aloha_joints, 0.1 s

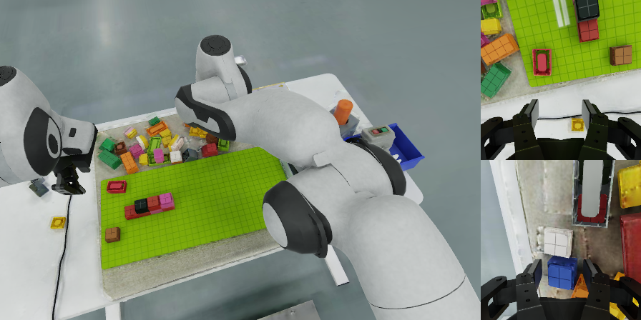R joints 10 67 1 -52 -1 137 60, 846 -93 74, 30 6 -95, -95 8 -30, 47. L joints -3 18 4 -115 -1 137 59, 619 262 174, 7 1 -100, -97 22 -6, 49. Camera 150 0 809, 54 -15 -82, -27 -96 0
[-0.051, 0.320, 0.064, -2.003, -0.017, 2.391, 1.034, 0.58, 0.166, 1.167, 0.017, -0.907, -0.016, 2.383, 1.045, 0.55]

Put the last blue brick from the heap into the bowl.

[-0.051, 0.320, 0.064, -2.003, -0.017, 2.391, 1.034, 0.58, 0.168, 1.176, 0.014, -0.890, -0.019, 2.378, 1.046, 0.55]
